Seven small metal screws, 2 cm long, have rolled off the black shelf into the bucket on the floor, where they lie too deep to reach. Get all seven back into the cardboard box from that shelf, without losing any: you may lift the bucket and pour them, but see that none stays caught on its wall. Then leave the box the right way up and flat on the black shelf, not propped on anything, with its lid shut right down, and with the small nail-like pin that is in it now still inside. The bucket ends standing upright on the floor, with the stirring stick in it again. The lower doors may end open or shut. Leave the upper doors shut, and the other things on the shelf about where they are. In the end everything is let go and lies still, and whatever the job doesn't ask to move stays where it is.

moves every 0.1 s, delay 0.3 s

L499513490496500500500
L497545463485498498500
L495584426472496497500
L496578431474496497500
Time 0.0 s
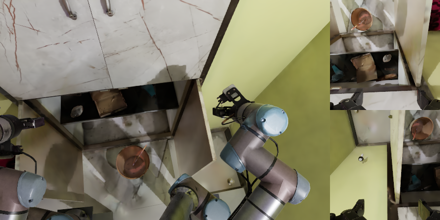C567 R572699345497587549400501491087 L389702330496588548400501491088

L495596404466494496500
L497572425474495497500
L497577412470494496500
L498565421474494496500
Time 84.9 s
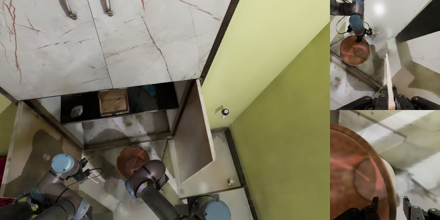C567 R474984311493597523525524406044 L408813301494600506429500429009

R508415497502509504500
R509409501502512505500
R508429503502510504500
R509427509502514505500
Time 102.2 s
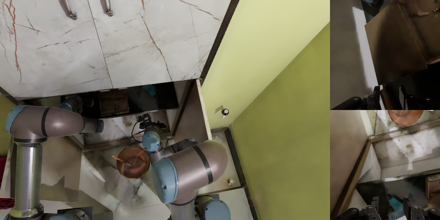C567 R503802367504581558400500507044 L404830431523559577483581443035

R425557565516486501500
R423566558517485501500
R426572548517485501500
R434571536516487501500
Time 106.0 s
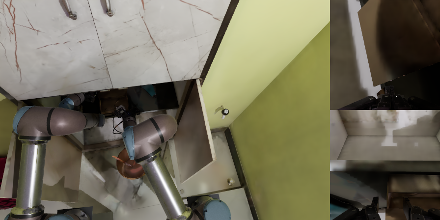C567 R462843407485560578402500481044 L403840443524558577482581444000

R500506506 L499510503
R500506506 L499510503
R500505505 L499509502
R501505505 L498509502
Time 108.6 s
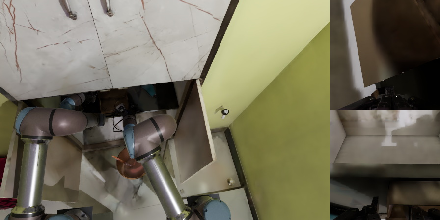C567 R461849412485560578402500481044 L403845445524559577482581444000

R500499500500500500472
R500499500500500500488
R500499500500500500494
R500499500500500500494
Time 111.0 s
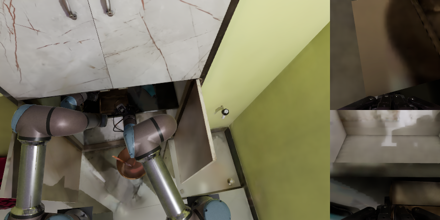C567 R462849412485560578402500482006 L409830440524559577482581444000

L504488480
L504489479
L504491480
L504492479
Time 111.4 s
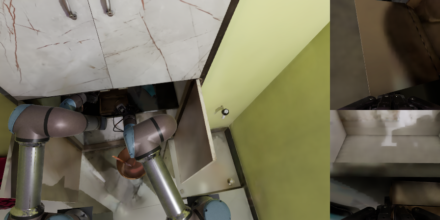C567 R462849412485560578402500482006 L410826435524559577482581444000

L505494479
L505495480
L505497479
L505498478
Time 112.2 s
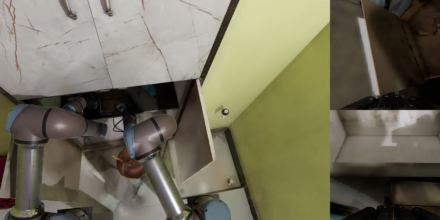C567 R462849412485560579402500482006 L412822425524559577482581444000

L505502480
L505503482
L505504483
L505504485
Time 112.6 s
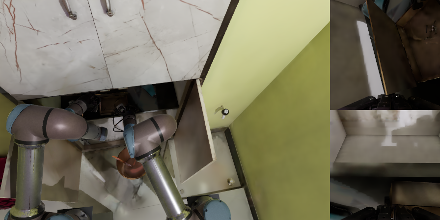C567 R461849412485560578402500482006 L414822420524559577482581444000

L504503489
L504504490
L505504491
L505505491
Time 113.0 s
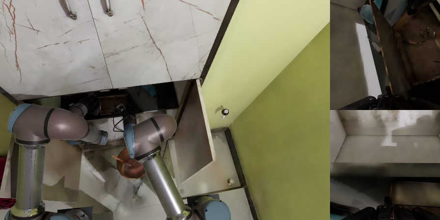C567 R461849412485560578402500482006 L415823416524559577482581444000

L505506491
L505506491
L505506492
L505506492
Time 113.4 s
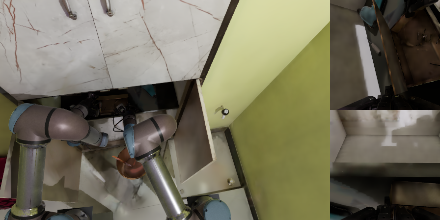C567 R461849412485560578402500482006 L415823414524559578482581444000

L505505494
L505505495
L504505495
L503505496
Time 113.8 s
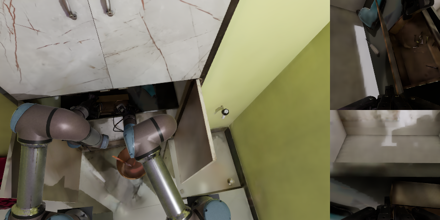C567 R462849412485560579402500482006 L416824412524559578482581444000

L503505496
L503505496
L503505496
L503505496
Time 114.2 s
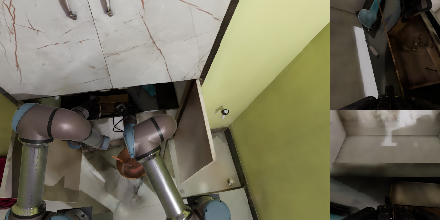C567 R462849412485560578402500482006 L417824411524558577482581444000

L502505496
L502505496
L502505496
L503505497
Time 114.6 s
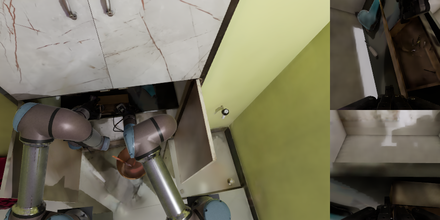C567 R461849412485560578402500482006 L418825410524558577482581444000

L503505497
L503505497
L502504497
L501504497
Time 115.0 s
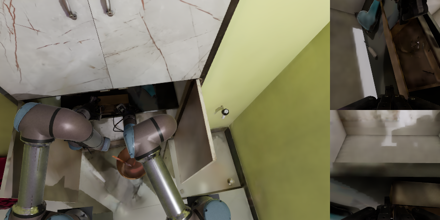C567 R461849412485560578402500482006 L419825410524558577482581444000

L501503498
L500503498
L500503499
L500503499
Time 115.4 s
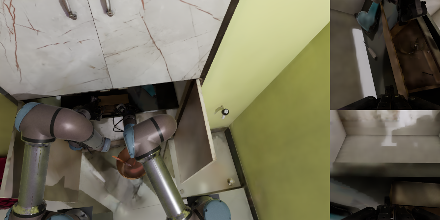C567 R461849412485560578402500482006 L419826409524559577482581444000

L500502499
hold
hold
hold
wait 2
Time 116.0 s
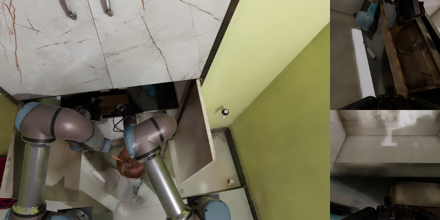C567 R461849412485560578402500482006 L419827409524559577482581444000

R500500499500500500540
R500500499500500500540
R500499499500500500540
R500498498500500500540
R501494495500500500528
R502488493500500500513
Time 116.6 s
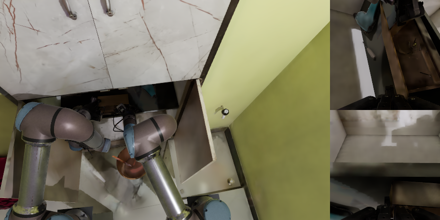C567 R461849412485560579402500482013 L419827409524559577482581444000

R502485493
R503483489
R503483487
R503483484
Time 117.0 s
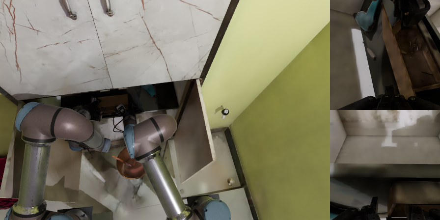C567 R462848411485560578402500481047 L419827409524559577482581444000

R503486486
R503487485
R503487484
R503486483
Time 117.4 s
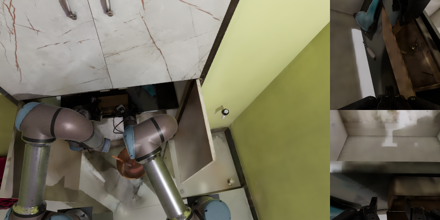C567 R463844407485560578402500481048 L419827409524559577482581444000

R502488485
R502488484 L503503497499501500500
R503488483 L505506494498501500500
R503487482 L508509491496500501500
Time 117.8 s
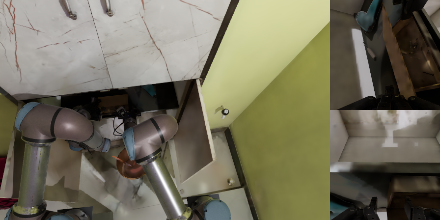C567 R463842404485560578402500481048 L419827409524559577482581444000

R503488485 L508509491496500501500
R503488484 L508511490495500501500
R503487484 L508512489495500502500
R504486483 L508514488494500502500
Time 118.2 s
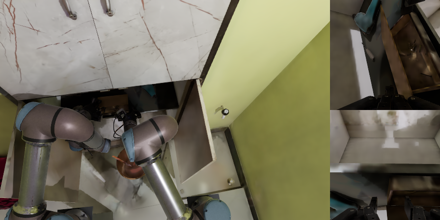C567 R464839399485560578402500481048 L420828408524560576482580443000

R503487486 L507512490495500502500
R504487486 L507513490494500502500
R504487487 L507513491494500502500
R505487487 L507514491494500502500
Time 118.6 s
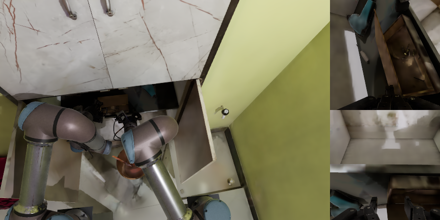C567 R465836395485560578402500481048 L422830405523563574481577440000

R505487487 L506514492494500502500
R504489490 L505511493496500501500
R504489491 L504511494496500501500
R504490492 L503510495496500501500
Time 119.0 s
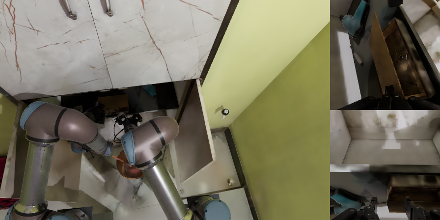C567 R466834392485560578402500481048 L424833403522567571479574436000

R504490492 L502511495496500501500
R504490493 L502511495496500501500
R503491493 L502510496496500501500
R503491494 L502510496497500501500
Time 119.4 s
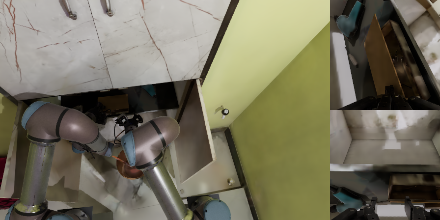C567 R467831389485560578402500481048 L425836402522570568479572434000

R503492494 L501509496497500501500
R503493495 L501508497
R502494496 L501508497
R502494497 L501508497
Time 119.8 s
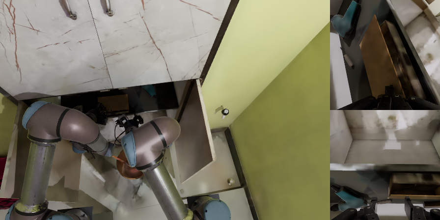C567 R468830387485560578402500481048 L425838401521572566478570432000

R502494497 L501508498498500501500
R502494497 L500507498
R502495497 L500507498
R502495498 L500506498
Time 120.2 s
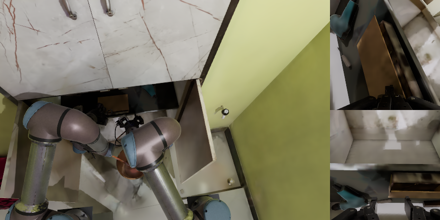C567 R468828386485560578402500481048 L425839400521573565478569431000

R501495498 L500506498
R501495498 L500506498
R501495498 L500506498
R501495498 L500506499
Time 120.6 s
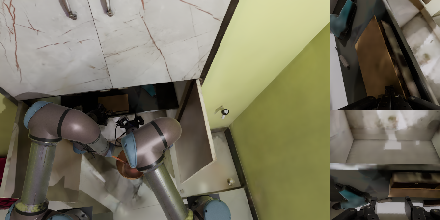C567 R469828385485560578402500481048 L425840400520574565478568430000

R502496498 L500505499
R502496498 L500505499
R502496498 L500505499
R502495498 L501505499
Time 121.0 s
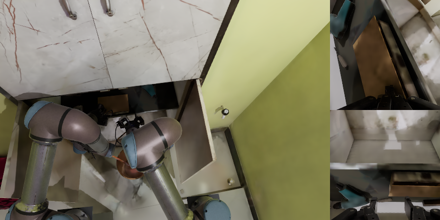C567 R469827385485560578402500481048 L425841399520574564477567430000

R501496499 L501504499
R501497500 L501504499
R500497500 L500503499
R500498501 L500502499
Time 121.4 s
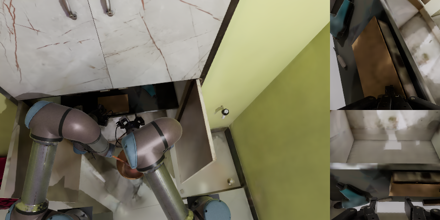C567 R470826384485560578402500481048 L425842399520574564477567430000

R500498501 L500502499
hold
hold
hold
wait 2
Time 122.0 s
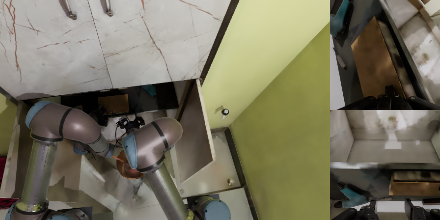C567 R470825384485560578402500481048 L426843399520574564477567430000

L500501500
L500502501
L500502501
L500503501
L500503501
L500503501
L500503500
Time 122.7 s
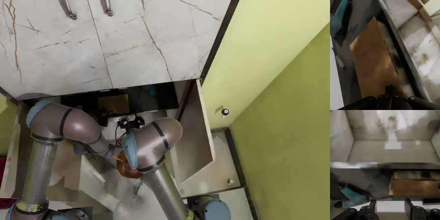C567 R470825384485560578402500481048 L426843399520574564477567430000

L500500500
hold
L500499500
L500498499
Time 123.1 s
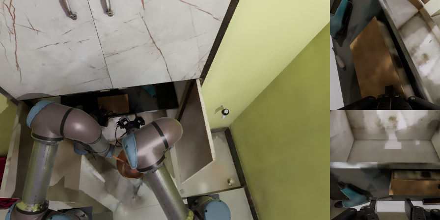C567 R470825384485560578402500481048 L426844399520574565477568430000

L500497500
L500496500
L500496500
L500496501
L500484498501500500540
L501471496501500500540
